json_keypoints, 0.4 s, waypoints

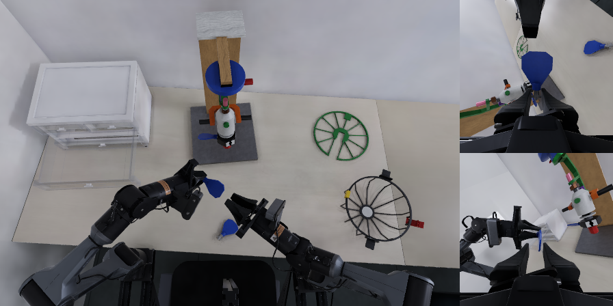R 165 -16 313, 57 82 1, 65 -45 -61, 25. L 227 80 305, 49 -58 -65, -53 39 -75, 18. Camera -6 -3 1088, 37 0 -93, 6 -100 2
{"right": {"points": [96.3, -114.5, 311.4, 150.3, -6.1, 326.7, 179.8, -26.3, 299.1]}, "left": {"points": [168.1, 149.8, 382.8, 217.0, 87.2, 291.0, 237.1, 72.7, 319.3]}}

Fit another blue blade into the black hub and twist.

{"right": {"points": [96.4, -114.6, 311.5, 150.9, -6.5, 326.4, 179.6, -26.2, 299.4]}, "left": {"points": [162.6, 154.1, 390.4, 219.5, 85.1, 309.8, 229.6, 78.0, 325.5]}}
